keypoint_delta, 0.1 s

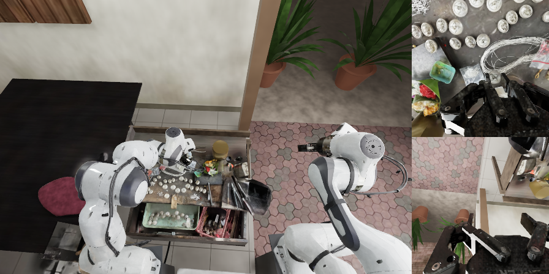R 426 834 474, -5 87 49, -100 -1 -8, 88. L -164 1192 570, 1 100 0, -92 1 39, 27. Camera 1240, -2 84 54, 100 2 0

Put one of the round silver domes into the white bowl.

L503498535510500497490500502
